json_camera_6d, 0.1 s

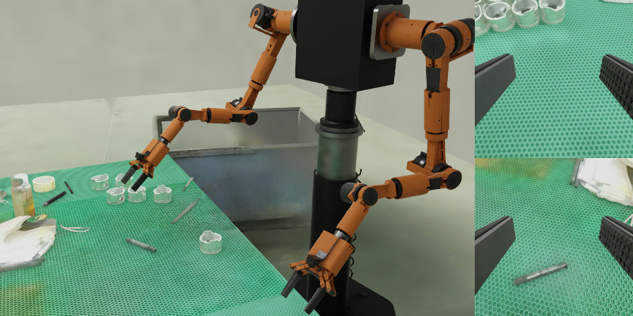R -381 99 1732, -59 78 -20, -60 -26 76, 73. L 138 351 1193, -59 78 -20, -60 -26 76, 72. Base. Camera 913, 0 -94 -34
{"right": {"position": [-0.381, 0.099, 1.732], "rotation": [-0.541, -0.567, -0.621, -0.599, -0.258, 0.758], "gripper": 0.073}, "left": {"position": [0.138, 0.351, 1.193], "rotation": [-0.538, -0.567, -0.624, -0.598, -0.265, 0.756], "gripper": 0.072}, "base": [0.000, 0.000, 0.000]}

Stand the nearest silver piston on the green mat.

{"right": {"position": [-0.379, 0.100, 1.736], "rotation": [-0.542, -0.564, -0.623, -0.599, -0.260, 0.757], "gripper": 0.033}, "left": {"position": [0.138, 0.351, 1.193], "rotation": [-0.539, -0.565, -0.624, -0.599, -0.264, 0.756], "gripper": 0.072}, "base": [0.000, 0.000, 0.000]}
